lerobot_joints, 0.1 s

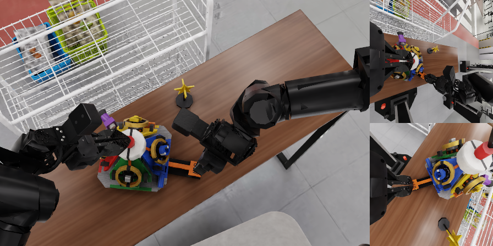R joints -67 -52 92 -114 -123 46 -45, 352 -111 92, 14 24 -96, 50 -85 -13, 0. L joints -55 42 -57 -105 23 45 -62, 466 26 232, -2 -68 -74, -100 4 -1, 0. Camera 152 51 1089, 31 -18 -93, -51 -86 0
{"right_j1.pos": -67.1, "right_j2.pos": -52.1, "right_j3.pos": 91.7, "right_j4.pos": -113.9, "right_j5.pos": -122.8, "right_j6.pos": 45.7, "right_j7.pos": -44.9, "right_grip.pos": 0, "left_j1.pos": -54.8, "left_j2.pos": 42.4, "left_j3.pos": -56.9, "left_j4.pos": -105.4, "left_j5.pos": 23.1, "left_j6.pos": 44.9, "left_j7.pos": -62.4, "left_grip.pos": 0}

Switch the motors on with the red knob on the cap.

{"right_j1.pos": -67.1, "right_j2.pos": -52.1, "right_j3.pos": 91.7, "right_j4.pos": -113.9, "right_j5.pos": -122.8, "right_j6.pos": 45.7, "right_j7.pos": -44.9, "right_grip.pos": 0, "left_j1.pos": -56.0, "left_j2.pos": 42.6, "left_j3.pos": -56.7, "left_j4.pos": -106.3, "left_j5.pos": 23.6, "left_j6.pos": 46.8, "left_j7.pos": -63.0, "left_grip.pos": 0}
